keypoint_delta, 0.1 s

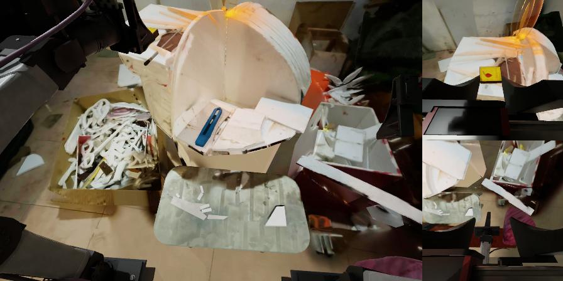R 371 308 218, 5 87 48, 100 -2 -6, 87. L -181 236 483, 40 17 90, 92 -1 -40, 52. Camera 628, -2 83 56, 100 3 0

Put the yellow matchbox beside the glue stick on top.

R500500500500499500500500500 L501502505497499501506499497
